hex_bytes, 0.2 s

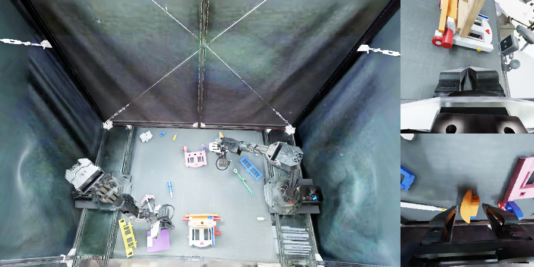R 152 1180 528, 1 97 25, -100 1 0, 60. L -109 1161 89, 77 60 -22, 0 -35 -94, 0. Camera 1215, 2 88 47, 100 -2 0

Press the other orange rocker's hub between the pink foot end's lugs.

7FF81482080080080000C800800800800800800FFF
